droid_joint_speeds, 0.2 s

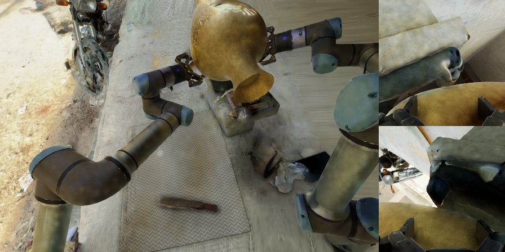R joints 64 -74 96 -132 -21 -109, 709 -387 374, 50 79 -35, -76 22 -61, 88. L joints 46 -40 57 -180 -112 40, 720 -167 358, 39 -88 -27, 82 21 53, 87. Camera -9 -1 925, 60 -4 -80, -25 -96 -14

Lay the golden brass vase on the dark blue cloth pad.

[0.00, 0.02, 0.03, -0.05, 0.00, 0.00, 0.00, 0.01, 0.02, 0.03, -0.04, -0.01, 0.00, 0.01]
